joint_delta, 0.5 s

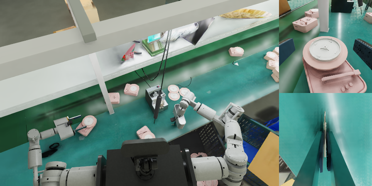R joints -33 63 24 -84 61 95 -43, 402 -294 17, 0 0 -100, 100 6 0, 3. L joints -89 -59 73 -89 -98 78 79, 440 436 103, 47 -81 -35, -87 -50 -1, 93. Camera -103 21 1254, 56 -3 -83, -7 -100 -1

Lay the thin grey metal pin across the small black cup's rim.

R526495509473519532522497 L500500500500500500500501
